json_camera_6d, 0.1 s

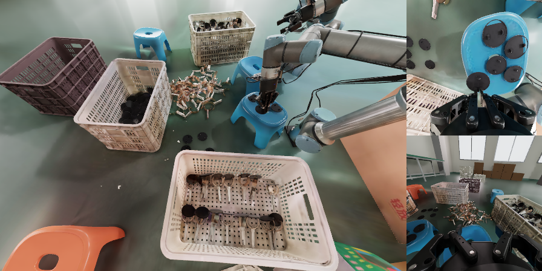R 454 -649 887, -85 23 46, 2 -88 47, 87. L 321 -134 765, 14 77 62, 92 -33 20, 9. Camera 837, 0 -52 -85
{"right": {"position": [0.454, -0.649, 0.887], "rotation": [-0.519, -0.411, -0.750, 0.018, -0.882, 0.471], "gripper": 0.087}, "left": {"position": [0.321, -0.134, 0.765], "rotation": [-0.361, -0.545, 0.757, 0.922, -0.328, 0.204], "gripper": 0.009}}

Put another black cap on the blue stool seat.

{"right": {"position": [0.454, -0.649, 0.887], "rotation": [-0.519, -0.411, -0.750, 0.018, -0.882, 0.471], "gripper": 0.087}, "left": {"position": [0.405, -0.108, 0.781], "rotation": [-0.358, -0.532, 0.767, 0.922, -0.329, 0.202], "gripper": 0.000}}
